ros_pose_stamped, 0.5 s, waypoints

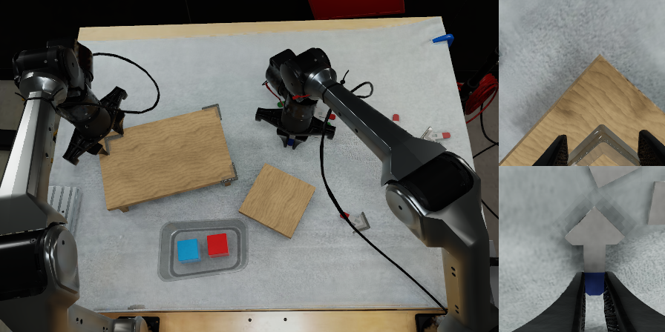R 382 -25 26, -15 6 -99, -29 -96 -2, 12. L 354 328 111, 1 -1 -100, 87 -50 1, 44. Camera 18 48 837, 36 2 -93, -1 -100 -2
right_pose: {position: {x: 0.3818, y: -0.0248, z: 0.0264}, orientation: {x: -0.986, y: 0.143, z: 0.080, w: 0.021}}
right_gripper: {position: 0.0117}
left_pose: {position: {x: 0.3541, y: 0.3275, z: 0.1112}, orientation: {x: 0.866, y: 0.500, z: 0.002, w: 0.007}}
left_gripper: {position: 0.0438}

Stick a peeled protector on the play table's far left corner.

right_pose: {position: {x: 0.3813, y: -0.0252, z: 0.0279}, orientation: {x: -0.986, y: 0.144, z: 0.080, w: 0.021}}
right_gripper: {position: 0.0291}
left_pose: {position: {x: 0.3840, y: 0.3719, z: 0.1005}, orientation: {x: 0.866, y: 0.500, z: 0.003, w: 0.007}}
left_gripper: {position: 0.0000}
